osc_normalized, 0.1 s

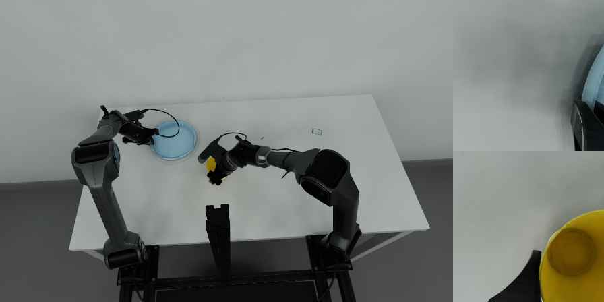R 282 37 60, 25 30 -92, 76 -65 0, 70. L 453 302 18, 23 -30 -93, 1 -95 31, 4. Camera -173 23 940, 52 -2 -85, -6 -100 -1

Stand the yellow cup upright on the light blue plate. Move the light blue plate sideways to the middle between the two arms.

[0.001, 0.000, 0.042, 0.000, 0.000, 0.000, -0.26, 0.000, 0.001, 0.010, 0.000, 0.000, 0.000, 1.00]
